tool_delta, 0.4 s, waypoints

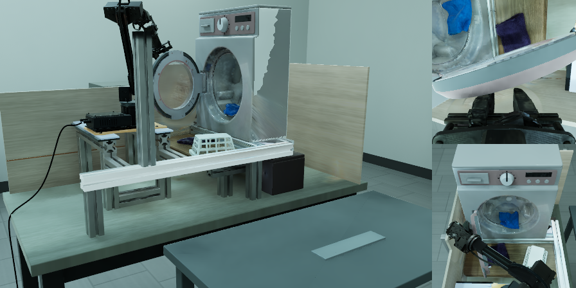R -189 52 1567, 36 92 17, -82 40 -42, 25. Camera 353, 0 23 97, 100 0 0

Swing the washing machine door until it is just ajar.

R577469511512493489501
